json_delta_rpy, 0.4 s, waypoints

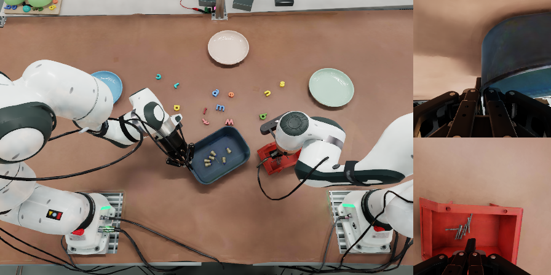R 211 -234 88, 6 -21 -98, 40 -89 21, 1. L 164 139 58, -60 -46 -66, 49 -86 14, 5. Camera -50 57 1034, 33 1 -94, -1 -100 -2

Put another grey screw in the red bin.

{"right": {"position": {"x": 4.8, "y": 5.8, "z": -41.4}, "rotation": {"roll": 0.3, "pitch": 0.2, "yaw": 0.7}, "grip": 0.00}, "left": {"rotation": {"roll": 0.0, "pitch": -0.1, "yaw": 0.0}, "grip": 0.00}}
